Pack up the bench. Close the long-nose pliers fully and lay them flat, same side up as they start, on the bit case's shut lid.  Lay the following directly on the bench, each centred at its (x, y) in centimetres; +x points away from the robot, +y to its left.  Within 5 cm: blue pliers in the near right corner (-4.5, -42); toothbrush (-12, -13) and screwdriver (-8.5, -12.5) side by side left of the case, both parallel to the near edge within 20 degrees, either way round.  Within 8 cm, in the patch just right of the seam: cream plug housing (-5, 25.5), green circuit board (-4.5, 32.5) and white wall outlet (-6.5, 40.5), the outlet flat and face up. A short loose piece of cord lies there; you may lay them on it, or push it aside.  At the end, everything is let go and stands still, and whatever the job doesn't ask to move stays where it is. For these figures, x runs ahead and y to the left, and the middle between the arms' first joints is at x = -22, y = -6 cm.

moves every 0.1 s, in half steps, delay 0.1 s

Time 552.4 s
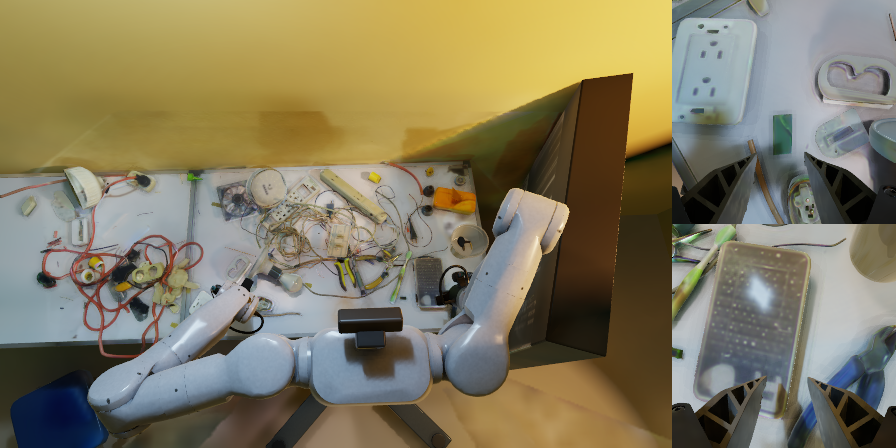C572 R578822299488596526596505527030e587688312 L419821292477597512548500588035e393715231

R421500506495428507500e448488515
R427502501495424505500e444490513
R436502494496420503500e442490513
R447502489496418499500e440490510
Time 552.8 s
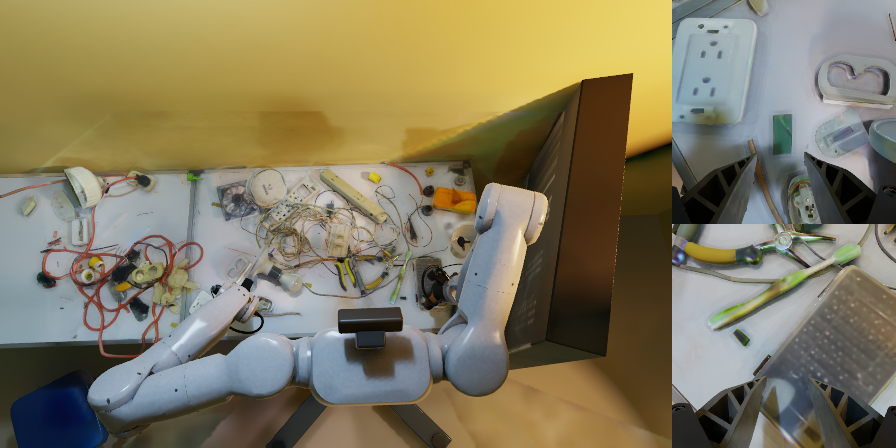C572 R563822298473596511569511571030e577686315 L419821292477597512548500588035e393715231

R459502489499416496500e438490508
R467504492501414494500e437492506
R476506499503416492500e437494504
R483508506505416493500e437496500
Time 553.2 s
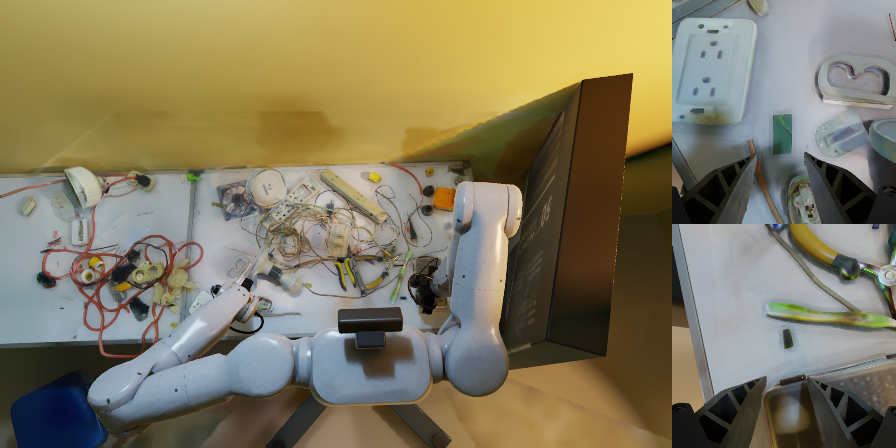C572 R556822295475596493517511598030e565684316 L419821292477597512548500588035e393715231

R489508511507418491500e438496498
R491508519509420489500e440496496
R488508527511424491500e442498494
R485508534513428492500e444498493
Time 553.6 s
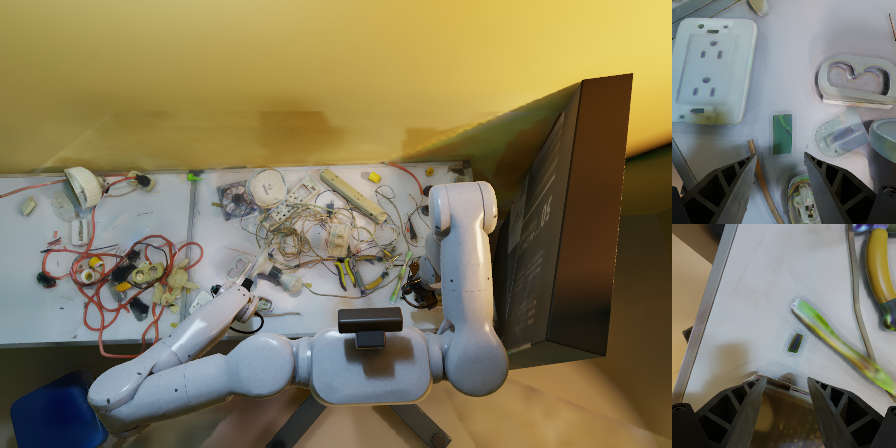C572 R554824297487598487460507592030e554684316 L419821292477597512548500588035e393715231

R483508536513432492500e449500491
R477506537513438494500e455500490
R475506535513444496500e459500491
R473504533512452498500e463502491
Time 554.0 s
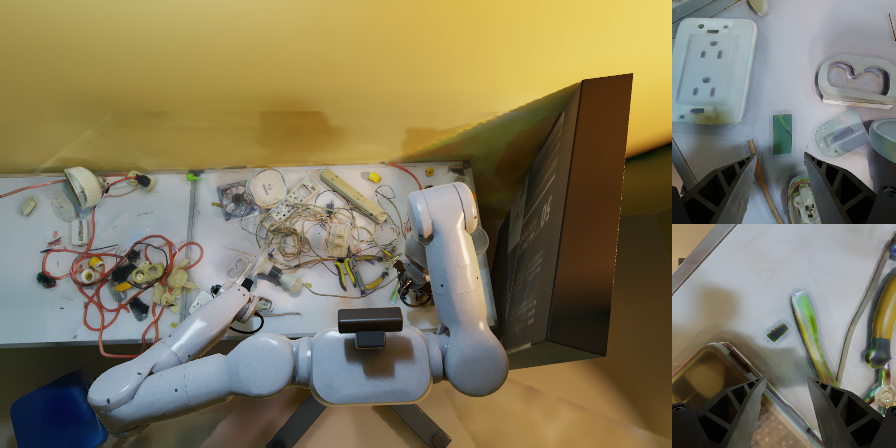C572 R551825304498600492423503564030e545684314 L419821292477597512548500588035e393715231

R474504529510460497500e469502492
R477504523508468499500e475502493
R482502518506476499500e482502496
R489500511504486501500e490500497
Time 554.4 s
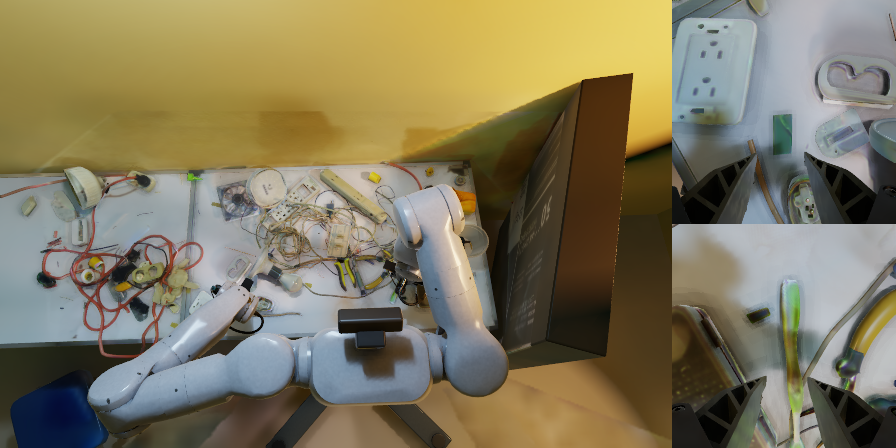C572 R546826309500600499409501542030e539684313 L419821292477597512548500588035e393715231

R495500505e496500499
hold
hold
hold
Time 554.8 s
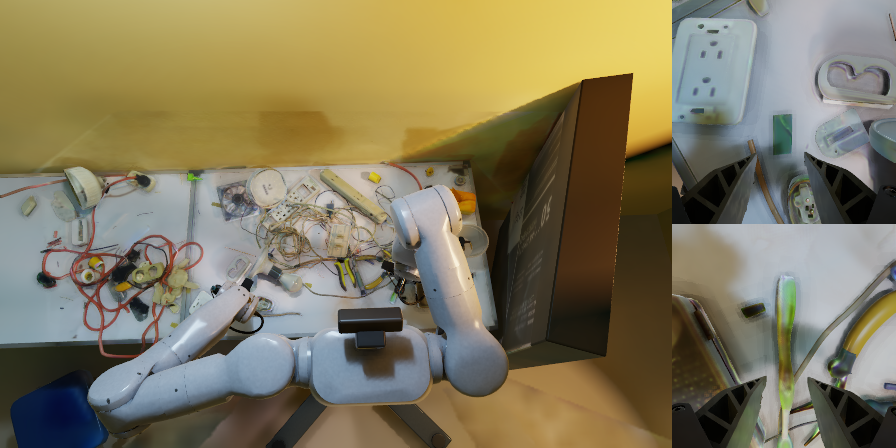C572 R545826310500600500407500538030e538684312 L419821292477597512548500588035e393715231

hold
R500502488
R498502471
R497518473e532518518
R498532486e543532526
R497538496
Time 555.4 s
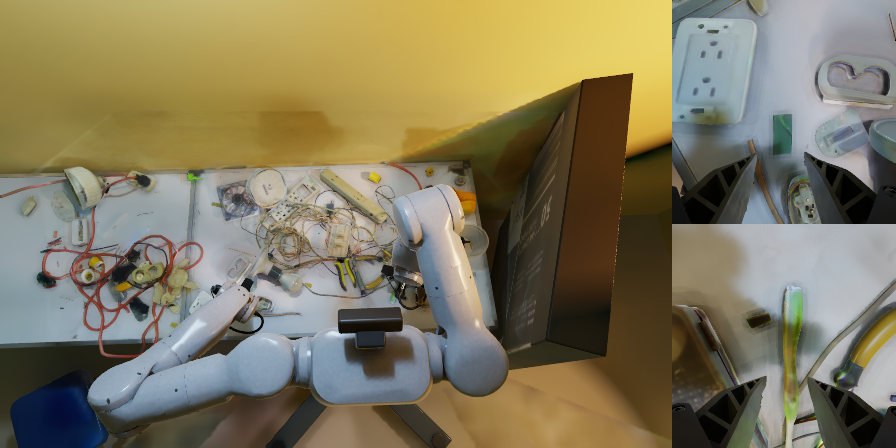C572 R546828307501600501407500537030e540686314 L419821292477597512548500588035e393715231

R497540494
R499528494
R501516496e525518511
R500506498500500500469e525508507
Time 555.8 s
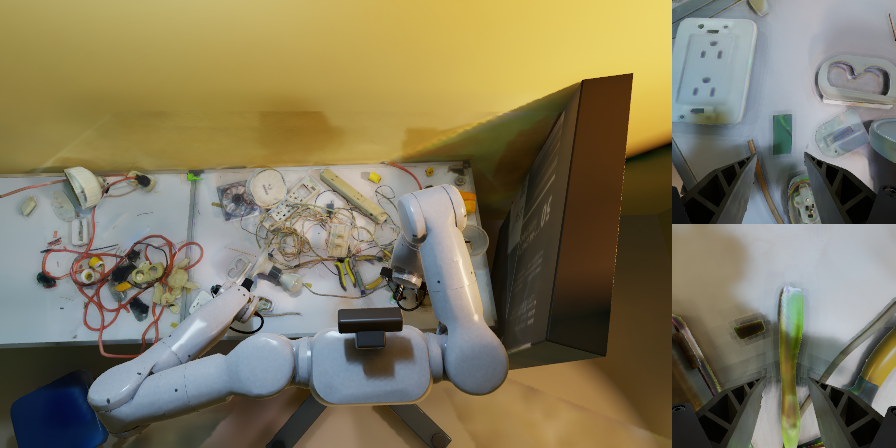C572 R545834307500600500407500537030e543692317 L419821292477597512548500588035e393715231

R496502497500502500469
R496502497500500500482
R498502498498500500489
R498502498498500500489
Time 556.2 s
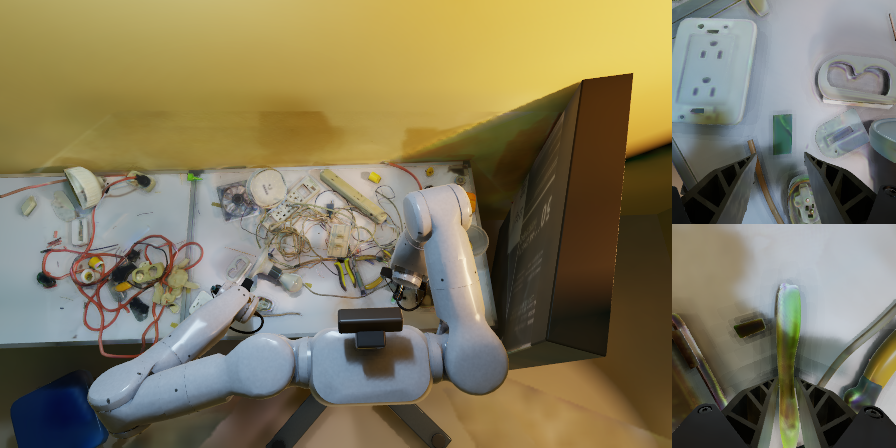C572 R545835307500600501407500537011e546693318 L419821292477597512548500588035e393715231

R498500498500500500490
R498490498
R498482498
R500454500
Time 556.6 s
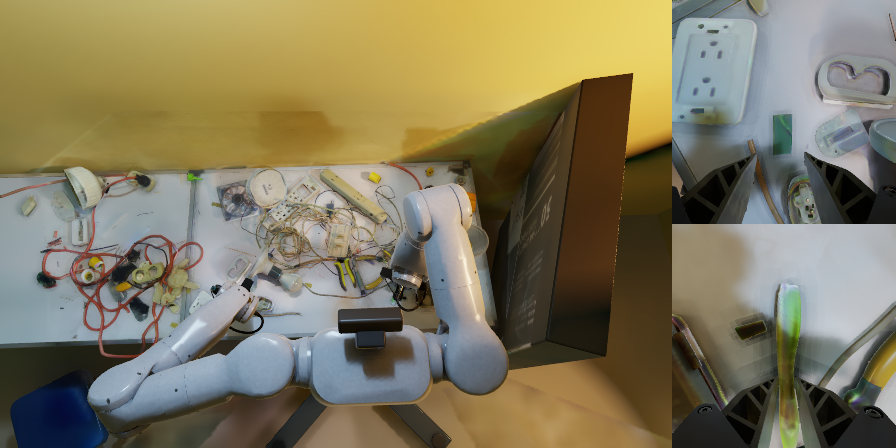C572 R545834307500600500407500537011e546691317 L419821292477597512548500588035e393715231

R500432502
R499452504e518450484
R499482506e517480494
hold
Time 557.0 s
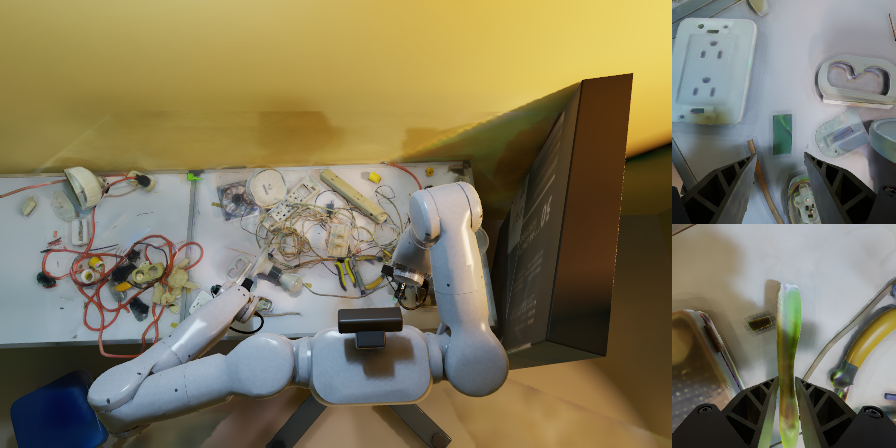C572 R545825307500600500407500537011e547683314 L419821292477597512548500588035e393715231

hold
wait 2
R489496489498516500490
R479496475498532500490
R470494468498538502490
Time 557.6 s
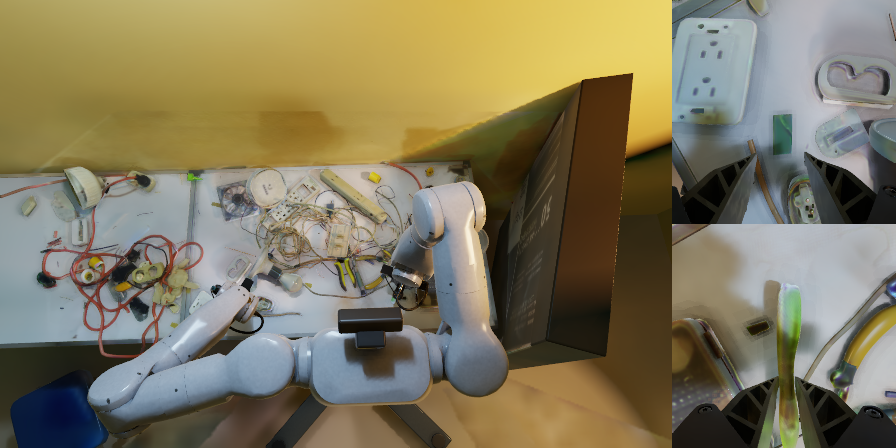C572 R544825305501600500410501545011e549683315 L419821292477597512548500588035e393715231

R470496464496538501490
R471496462496540501490
R471496462496540499490
R469496462496538499490
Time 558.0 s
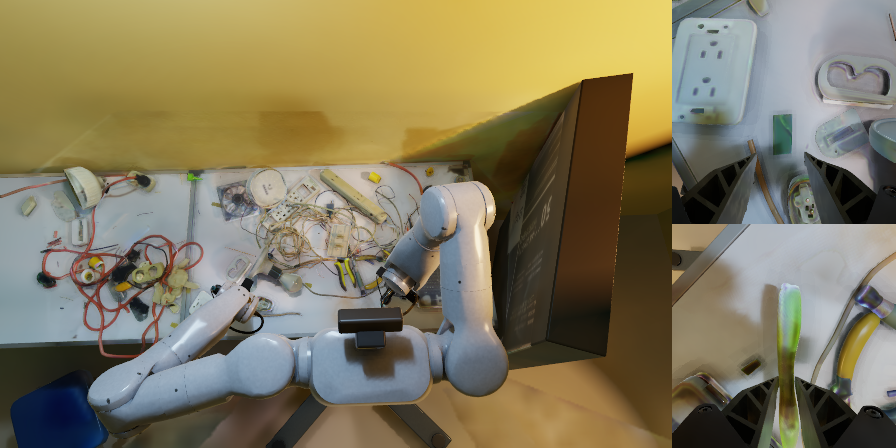C572 R539823299501600499427502568011e553684316 L419821292477597512548500588035e393715231

R468498464496538501490
R471498462496538501490
R471496462496540499490
R469496462496538499490
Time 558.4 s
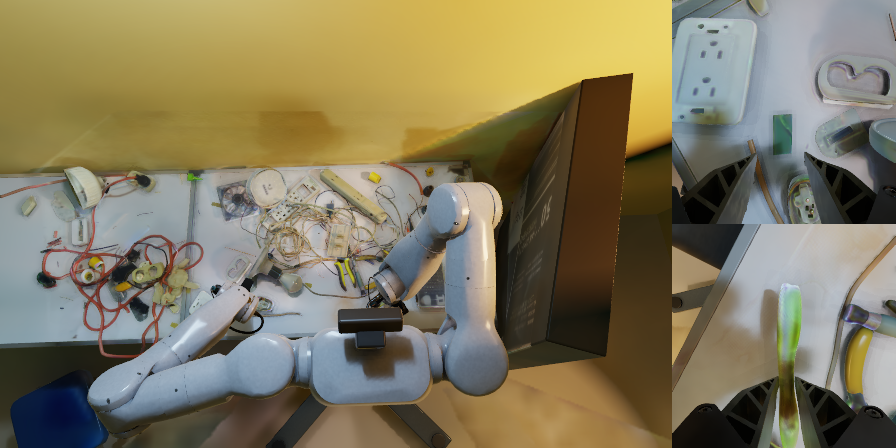C572 R533823292501600497449504586011e558688318 L419821292477597512548500588035e393715231

R468498464496538499490
R471498462494538499490e497524508
R471500462494538499490e487520506
R470502464498538498490
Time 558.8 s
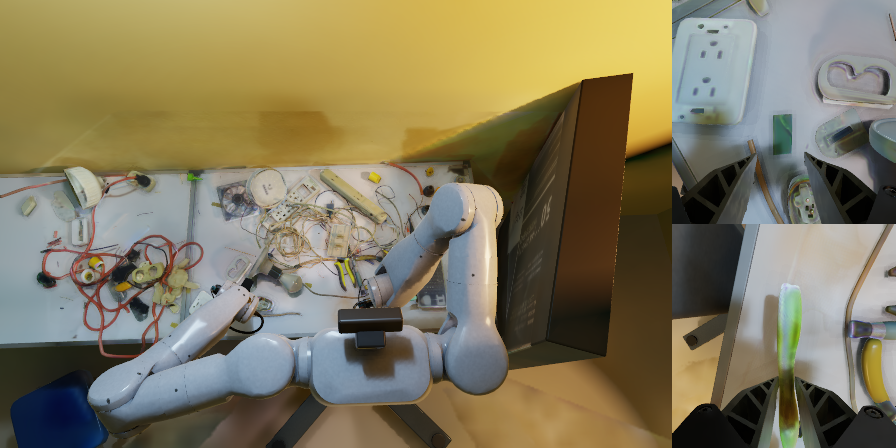C572 R528822286501600494476506597011e560693319 L419821292477597512548500588035e393715231

R471504462496538497490
R471516460494534499490
R472528466496534499490e453530504
R485544478498520500490e434526499
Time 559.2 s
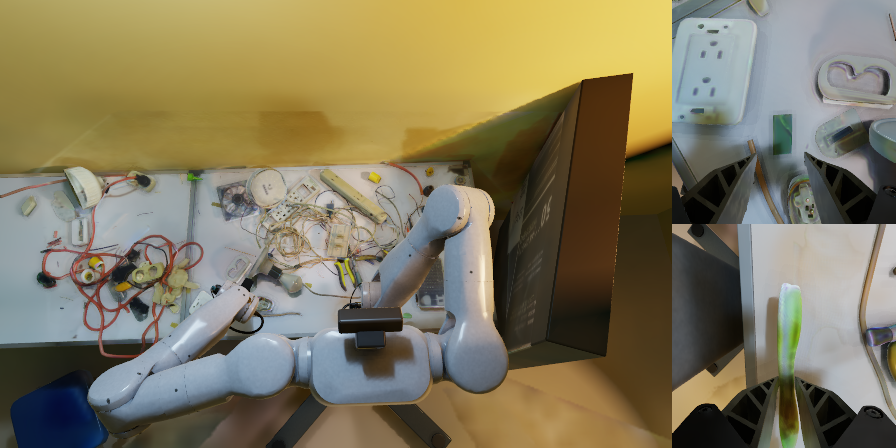C572 R522824279500600491503509600011e558699321 L419821292477597512548500588035e393715231

R499556494
R504548499
R503534496e454512494
R503520496e453496490
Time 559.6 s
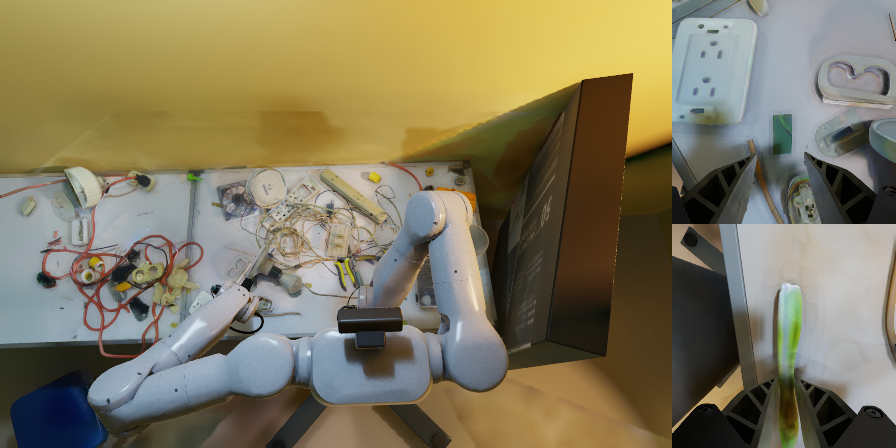C572 R521832277500600491508509599011e549705321 L419821292477597512548500588035e393715231

R506512503
R503506504500500498518
R502504502500500498518
R502502500500500500514
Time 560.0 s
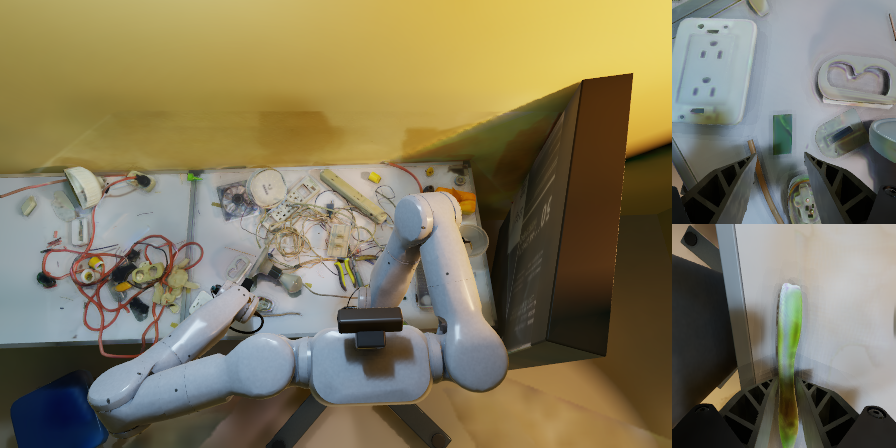C572 R521834277500600491508509599019e544704320 L419821292477597512548500588035e393715231

hold
hold
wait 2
R502482502
R499462504
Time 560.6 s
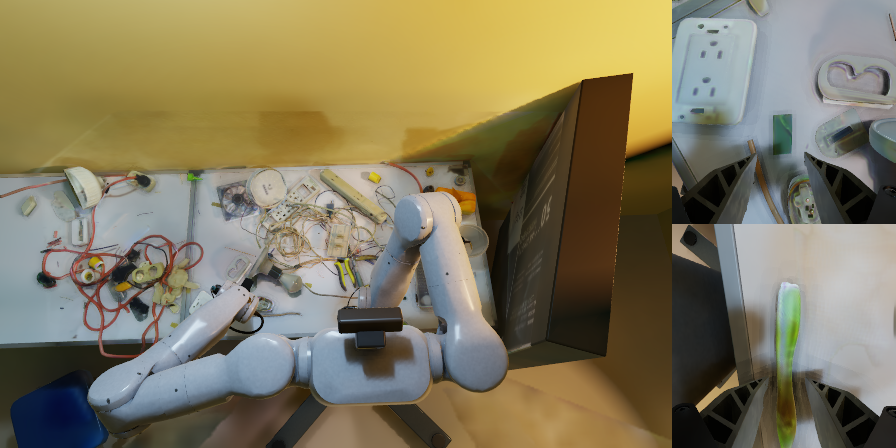C572 R521834277500600491508509599027e544703319 L419821292477597512548500588035e393715231

R497434504502500500540e500426486
R496416501502500500540e505408478
R497444504502498500540
R497478506502500500524
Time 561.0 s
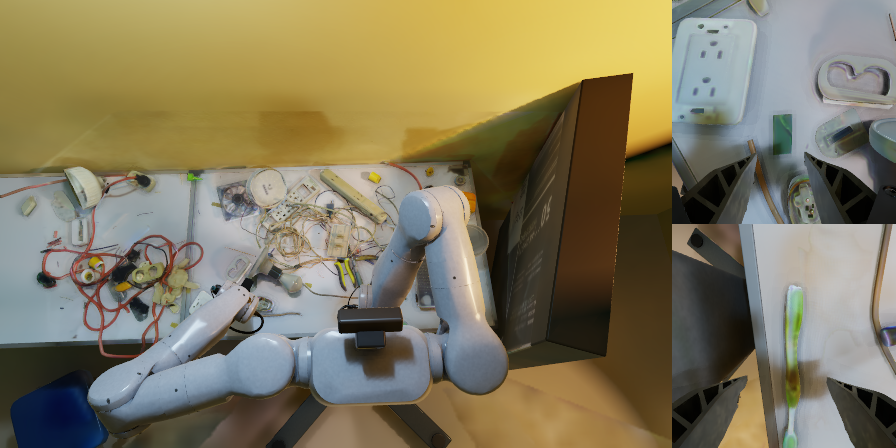C572 R521822277501600491508509599064e545692317 L419821292477597512548500588035e393715231

R499498504500500500511
R498498502
hold
hold
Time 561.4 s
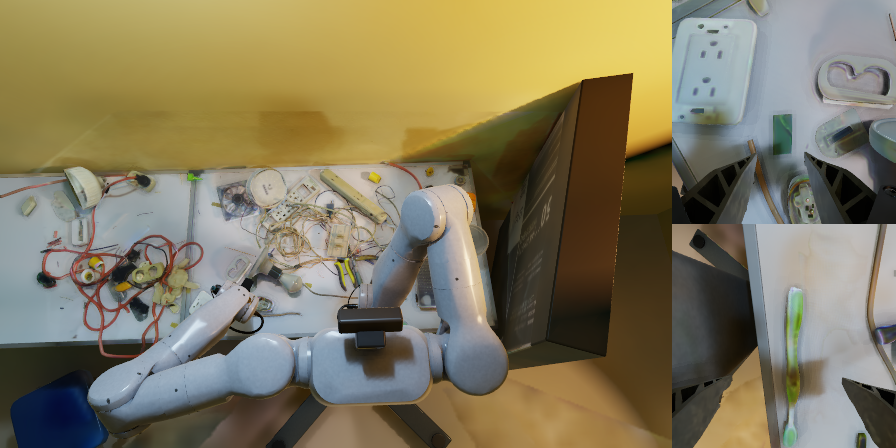C572 R521821277501600491508509599081e545690317 L419821292477597512548500588035e393715231

hold
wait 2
R496504512502500502500e498498500
R494514544505494507500e496492497
R497524586509488509500e491486493
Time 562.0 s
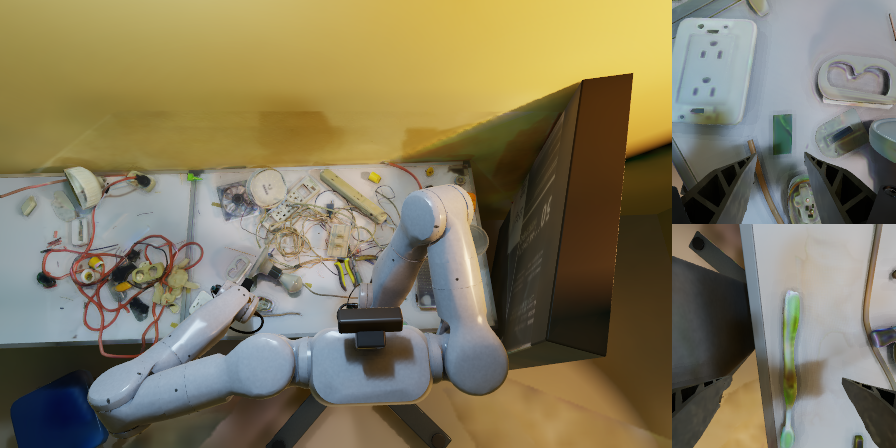C572 R520821279499600491507509599081e545689316 L419821292477597512548500588035e393715231

R510528622511482508500e487478488
R527520645512474504500e486474486
R549508650512468498500e486474486
R562496641511468493500e488476486
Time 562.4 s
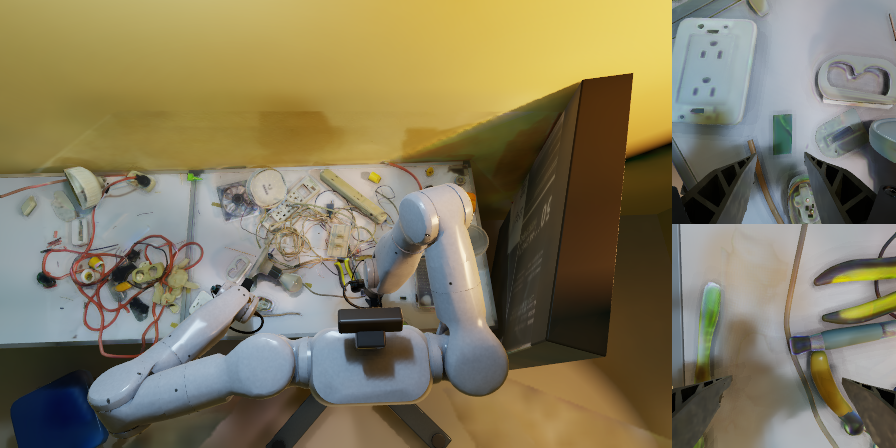C572 R523825301495600496490504599081e543686315 L419821292477597512548500588035e393715231

R564488613508472489500e489480489
R547488575505482491500e493488493
R520494533503494496500e495494495
R505500507
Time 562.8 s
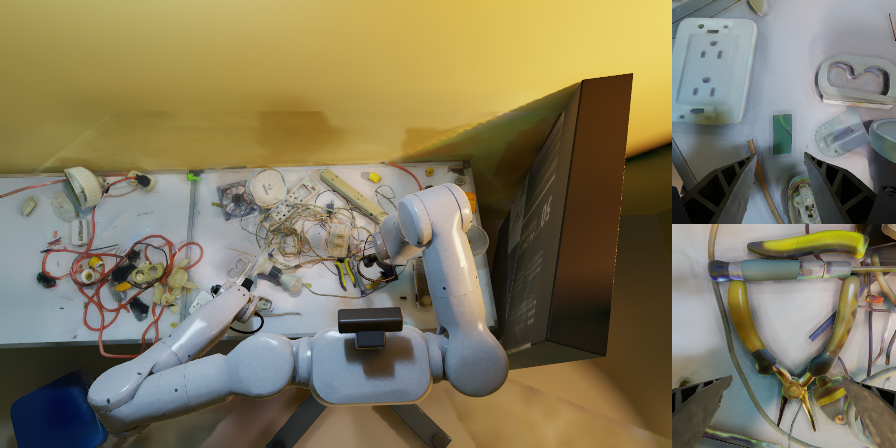C572 R532824320500600500474500597081e542682313 L419821292477597512548500588035e393715231

hold
hold
hold
R504522503
R503542506500498500500
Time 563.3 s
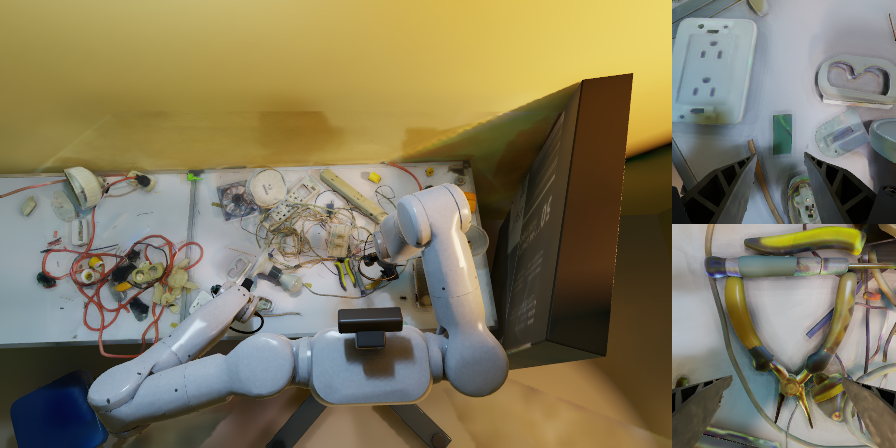C572 R533824321500600500474500596081e541683313 L419821292477597512548500588035e393715231

R502550500
R501550496e523550523
R501534494e530536520
R497518494
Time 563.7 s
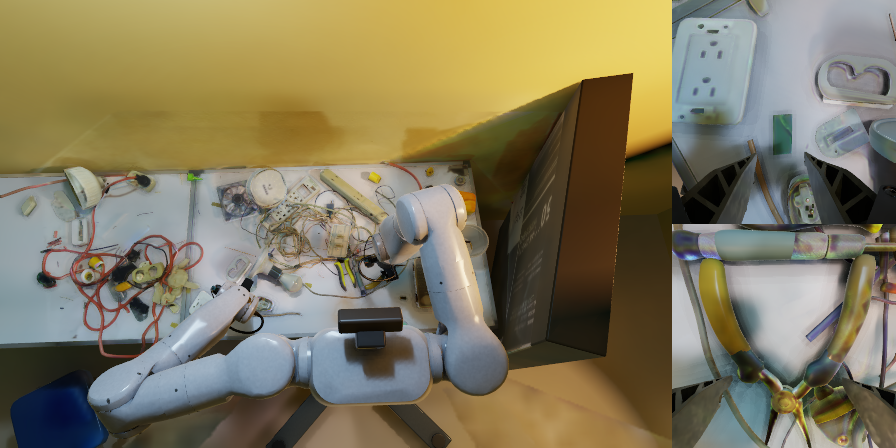C572 R533833322501600500472500596081e542690316 L419821292477597512548500588035e393715231

R498506500500502500486
R499502504500504500486
R501502506500516500486
R501502506500528500493e531506508
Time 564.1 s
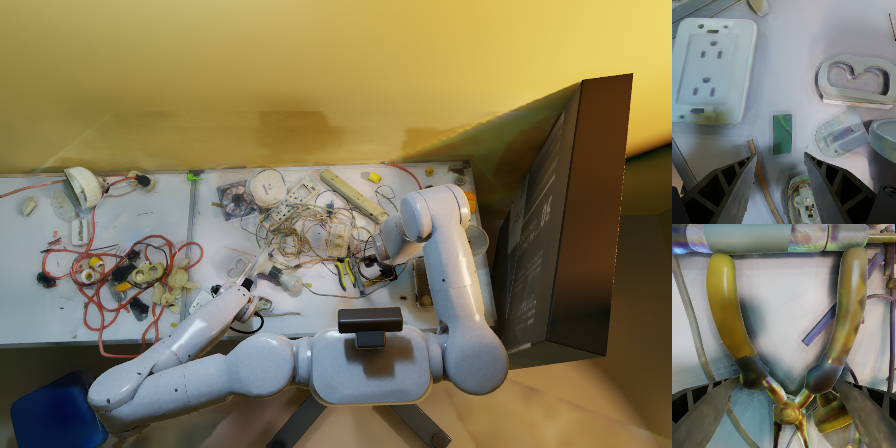C572 R534834322501600500476500597068e545692317 L419821292477597512548500588035e393715231

R499502508500532502490e531506508
R495500507500532502493
R493500509500528500489
R489502507500528502492
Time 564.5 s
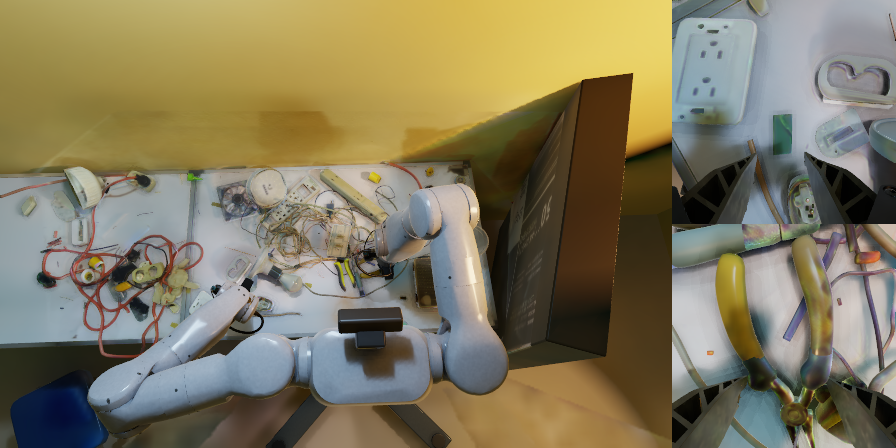C572 R534834324501600500498500600057e549693319 L419821292477597512548500588035e393715231

R491502505500516502460
R498502500500504500460
R498500500500500500460
R498500500500500500460
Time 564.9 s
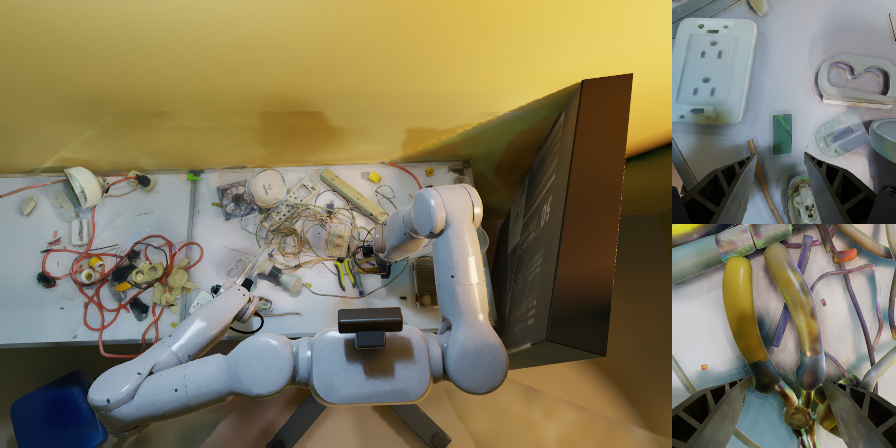C572 R533834325501600500507500600051e551694319 L419821292477597512548500588035e393715231

R498502498500500500460
R498492498
R498480500
R498452500
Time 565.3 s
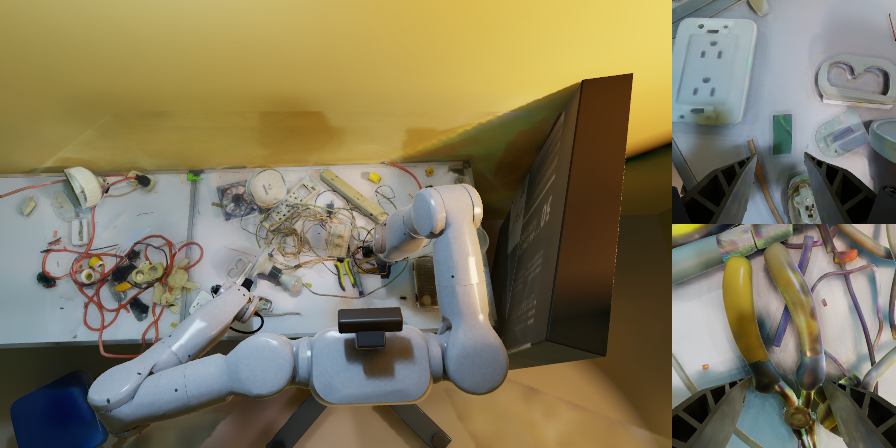C572 R533833324501600500507500600051e551692319 L419821292477597512548500588035e393715231

R500432502
R499452504
R499480506e493480491
Re490494497
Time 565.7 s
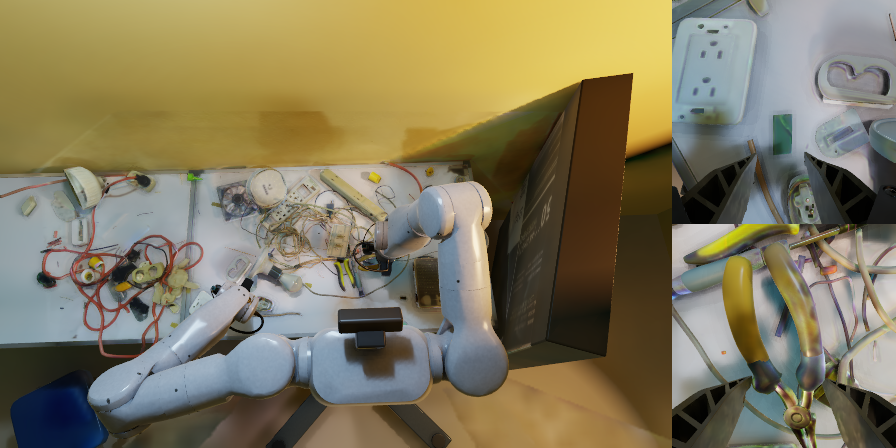C572 R533825325500600500507500600051e552685316 L419821292477597512548500588035e393715231

hold
hold
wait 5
R513498494500516500490
R526496487500534500490
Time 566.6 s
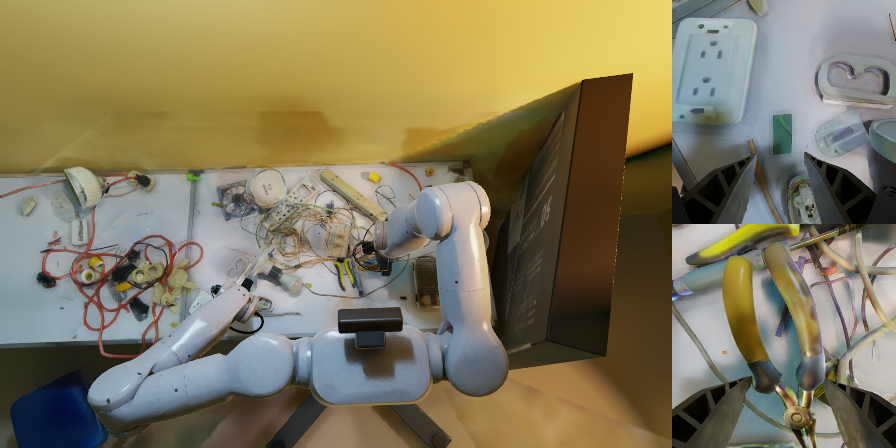C572 R533824324501600500509500600051e552684316 L419821292477597512548500588035e393715231

R534494484500540500490
R534492484500540500490
R534492484500540500490
R534494484500540500490
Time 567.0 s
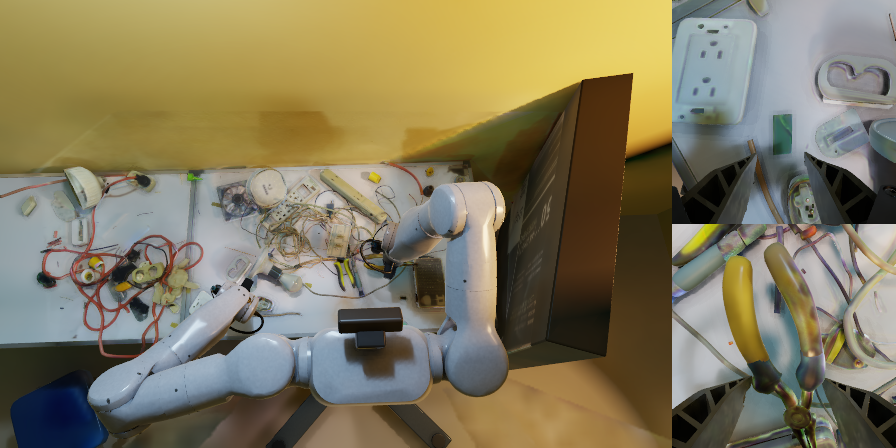C572 R539823321501600499536500593051e558683316 L419821292477597512548500588035e393715231

R534494484500540500490
R534492484500540500490
R532492486502540502490
R532494486502540502490
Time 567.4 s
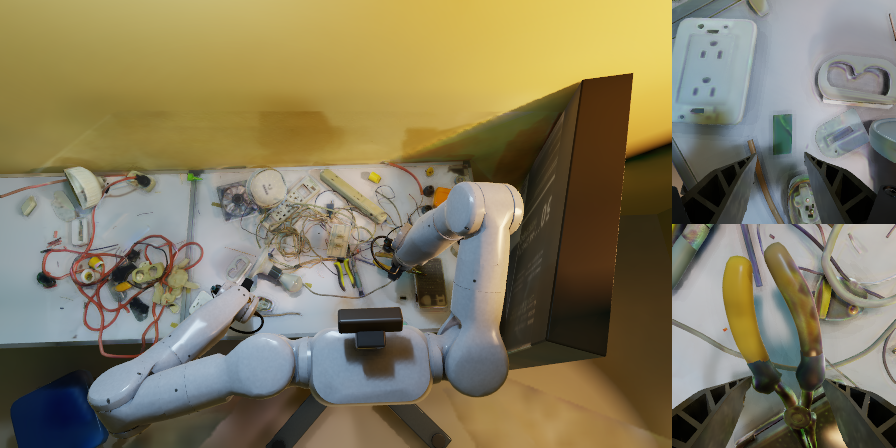C572 R546822318500600500561500579051e566682315 L419821292477597512548500588035e393715231

R534494484500540500490
R534494484500540500490
R532492484500540500490
R534492484500542500490
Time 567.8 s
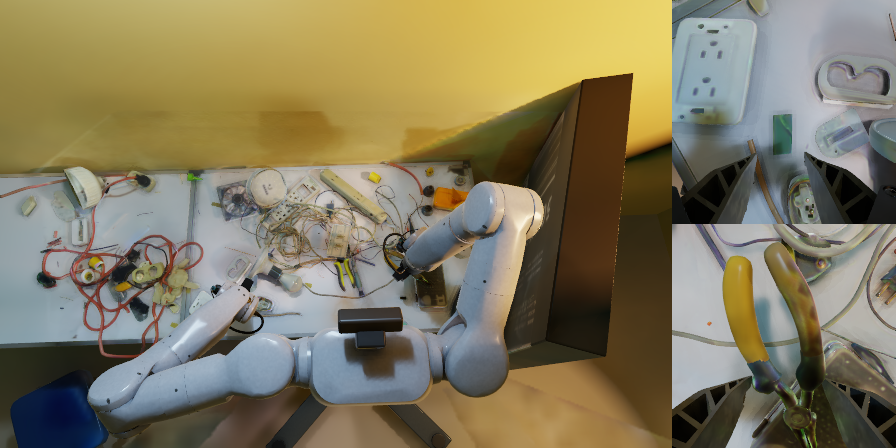C572 R552821315500600500581500558051e574681313 L419821292477597512548500588035e393715231

R532492486500540500490
R534494484500540500490
R532494484500540500490
R534496484500542500490
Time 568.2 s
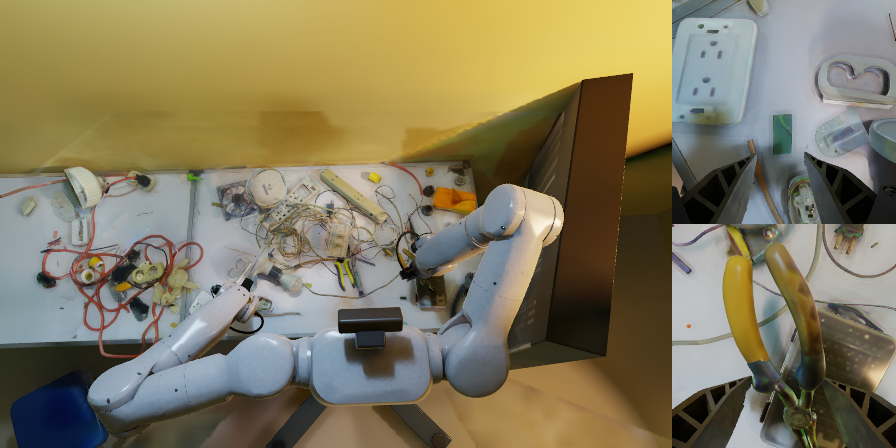C572 R559819311500600500594500533051e582680310 L419821292477597512548500588035e393715231

R532496486500540500490
R534498484500540500490
R532500484500540500490
R533504482500542500490
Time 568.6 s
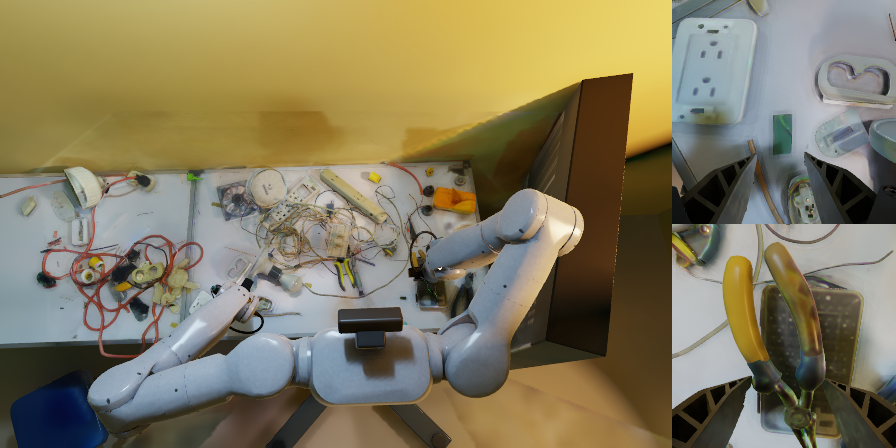C572 R566819308500600500600500504051e590680307 L419821292477597512548500588035e393715231

R524522487500530500490e554532485
R517540490500518500490e549552494
R505540495500510502490
R501532496
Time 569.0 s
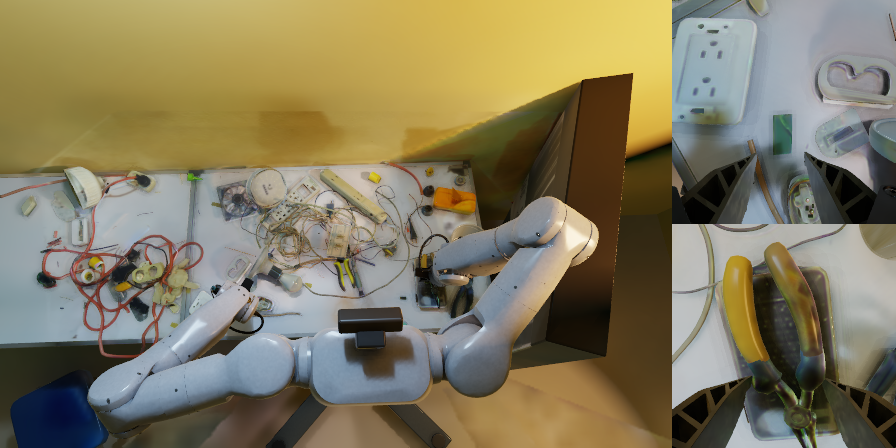C572 R570823306501600500599499486051e598685305 L419821292477597512548500588035e393715231

R498520500
R498514500e519520494
R498506500500498502517e519514492
R498502500500500502517
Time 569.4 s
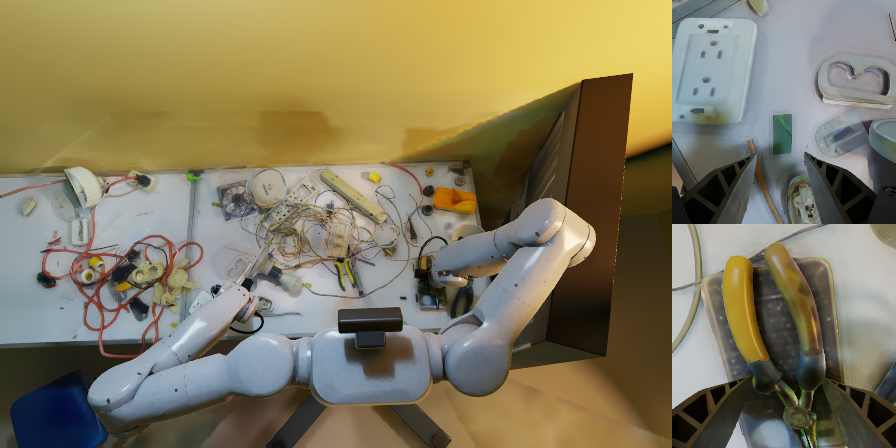C572 R570827306500600500599500485052e600690306 L419821292477597512548500588035e393715231

R500502500500500500515
R500502500
hold
hold
